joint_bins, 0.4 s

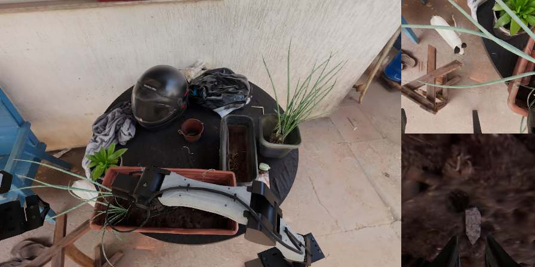R joints 57 126 120 -78 6 57, 255 61 125, 14 2 -99, 1 -100 -2, 23. L joints 13 77 98 -84 6 11, 274 356 310, 47 1 -88, 1 -100 -1, 98. Camera 37 -3 800, 55 -17 -82, -30 -95 0

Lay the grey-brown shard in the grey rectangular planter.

128 131 122 134 127 128 61 128 128 128 128 128 128 255
